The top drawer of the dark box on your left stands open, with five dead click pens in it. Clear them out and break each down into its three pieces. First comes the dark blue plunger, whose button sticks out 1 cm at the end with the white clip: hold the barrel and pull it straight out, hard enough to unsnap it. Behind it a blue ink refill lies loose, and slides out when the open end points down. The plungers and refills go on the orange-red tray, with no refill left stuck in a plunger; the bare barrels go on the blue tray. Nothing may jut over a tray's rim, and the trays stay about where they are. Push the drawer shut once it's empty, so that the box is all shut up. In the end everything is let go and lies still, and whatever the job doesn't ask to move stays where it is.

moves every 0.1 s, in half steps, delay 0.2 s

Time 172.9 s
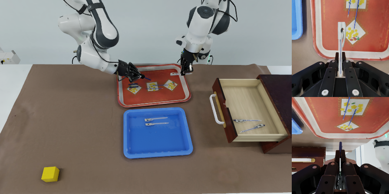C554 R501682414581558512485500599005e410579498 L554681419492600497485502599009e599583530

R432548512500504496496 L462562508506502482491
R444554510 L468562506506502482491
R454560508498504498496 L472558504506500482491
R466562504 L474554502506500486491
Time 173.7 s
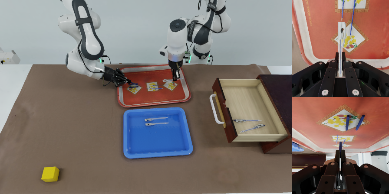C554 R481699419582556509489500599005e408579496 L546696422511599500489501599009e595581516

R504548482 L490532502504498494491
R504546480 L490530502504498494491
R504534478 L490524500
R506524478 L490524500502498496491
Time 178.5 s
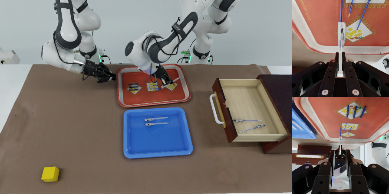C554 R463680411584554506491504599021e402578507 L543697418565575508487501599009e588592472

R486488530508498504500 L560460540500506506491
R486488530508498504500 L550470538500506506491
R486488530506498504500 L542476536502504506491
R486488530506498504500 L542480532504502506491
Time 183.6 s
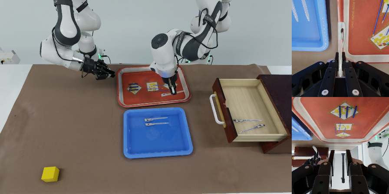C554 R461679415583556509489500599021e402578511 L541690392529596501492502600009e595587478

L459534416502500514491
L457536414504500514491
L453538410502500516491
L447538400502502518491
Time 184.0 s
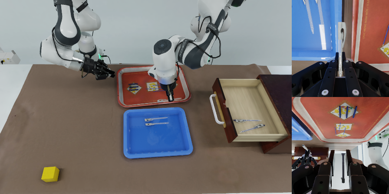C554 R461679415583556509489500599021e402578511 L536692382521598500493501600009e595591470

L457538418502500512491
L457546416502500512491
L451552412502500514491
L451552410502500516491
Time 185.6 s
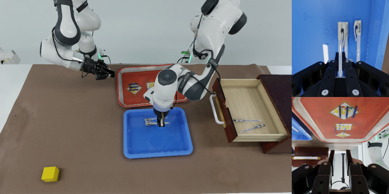C554 R461679415582556509489500599021e402578511 L520708357499600500496500600009e593610448

L500548482
L500542482
L500538484
L500534484
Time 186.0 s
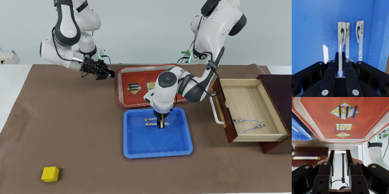C554 R461679415582556509489500599021e402578511 L520710357499600500496500600009e593611447

L500534484
L500534484
L500534484
L498530486
L496524488
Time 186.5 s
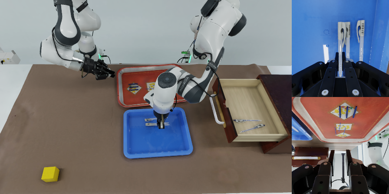C554 R461679415582556509489500599021e402578511 L521711356500600499497501600009e593612447

L496514492
L498504494
hold
hold
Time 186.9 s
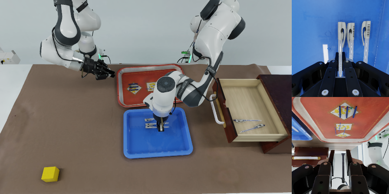C554 R461679415582556509489500599021e402578511 L520715355500600500496500600009e593615445

hold
hold
hold
hold
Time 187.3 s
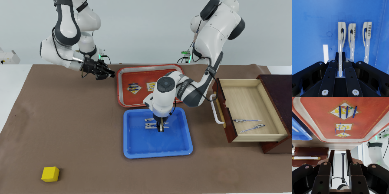C554 R461679415582556509489500599021e402578511 L520715354500600499495501600009e593615445

hold
L502500502502500500514
L502500502502500500508
L500500502502500500508
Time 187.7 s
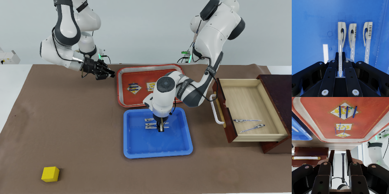C554 R461679415582556509489500599021e402578511 L520715354500600499494501600009e592615445

hold
hold
hold
hold
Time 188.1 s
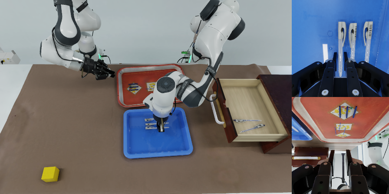C554 R461679415582556509489500599021e402578511 L520715354500600500494500600017e592615445

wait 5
L500472502
L500444502
L508420502
L520402504
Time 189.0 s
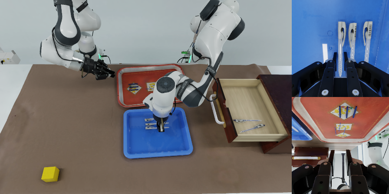C554 R461679415582556509489500599021e402578511 L520714354501600500494500600017e592615445

L532394508
L532418512
L546426514
L560432514502506502500
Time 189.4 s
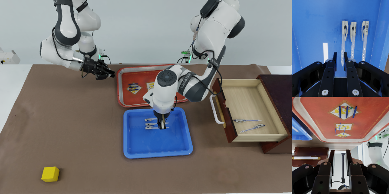C554 R461679415582556509489500599021e402578511 L521702352501600499493501600017e593613446

L572428514502506504500
L560444518502506502500
L568446522502506502507
L572450526502506500507
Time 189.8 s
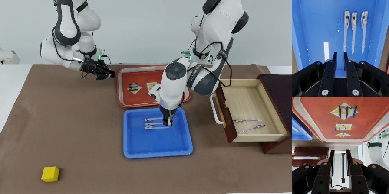C554 R461679415582556509489500599021e402578511 L527694351501600499493501600017e595609449

L584448527502506500507
L570460526
L574458528
L576456528502506500500
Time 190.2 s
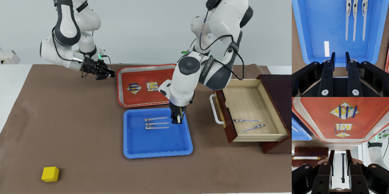C554 R461679415582556509489500599021e402578511 L535686350500600499494501600024e599605452

L586450529502506500500
L568460528
R508492496 L572458528
R514486492500498502500 L574458528
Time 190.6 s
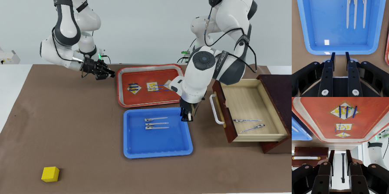C554 R461679415582556509489500599021e402578511 L547679349500600499495501600024e603601455

R520478488 L584454529502506500500
R520480490 L568464528
R526474488500496502500 L572464528
R532468486500494502500 L576466528
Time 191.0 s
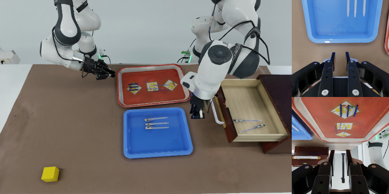C554 R462678415582556509489500599021e402578511 L557673349500600499496501600024e605598459

R540460482500494502500 L586462527
R532468486502494502500 L570472526
R532470484502494504500 L574474526500506500500
R534470484502494504500 L580476527500506500500
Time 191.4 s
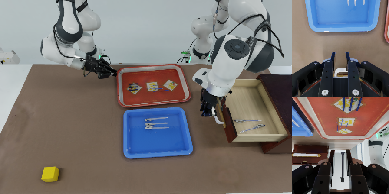C554 R465673413582556510488501599021e402578511 L567668349500600500496500600024e608596461

R538466480502492504500 L592474527
R530476484502494504500 L574480526
R532476482502494504500 L578482526
R534474480502494504500 L580486527502504500500
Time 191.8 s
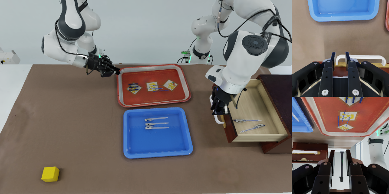C554 R469668411582557511486502599021e403578511 L578664348500600499498501600024e610594464

R538468478502492504500 L592486527
R530476482502494504500 L572490526
R532474482502494504500 L576490524500504502500
R534474482504492504500 L580492525
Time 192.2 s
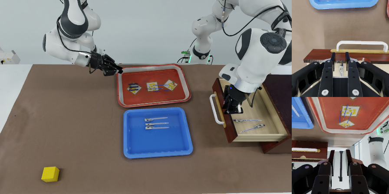C554 R473665409581557512484502599021e403578510 L587662348500600500498500600024e612594465

R538468480502492504500 L592494525500506500500
R532476482502494504500 L572496526
R532474480502494504500 L572498526
R534472480502494506500 L576498526
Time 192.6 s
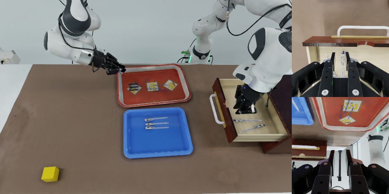C554 R477660407580558514482501598021e404578507 L601661347500600500499500600024e615593466

R538468478502492506500 L588498525
R532474482502494504500 L568496524
R536472480502494504500 L568510524500504502500
R538470478502492504500 L566524522
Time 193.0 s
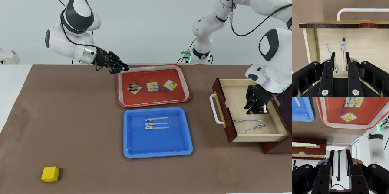C554 R481655404579559516480501598021e405578505 L612661347501600500500500600024e618593467

R540468478502492504500 L568534520500506504500
R544462476502492504500 L556552516
R544464474502492504500 L538562512
R540466476502492504500 L522564510
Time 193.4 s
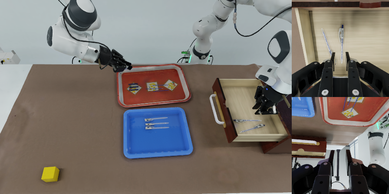C554 R486650402578560518477501597021e405578503 L623664348501600501501499600024e620593467

R532474480502494504500 L510554510
R522486486502496504500 L506546510
R514494490 L506538508
R510498494 L506534508
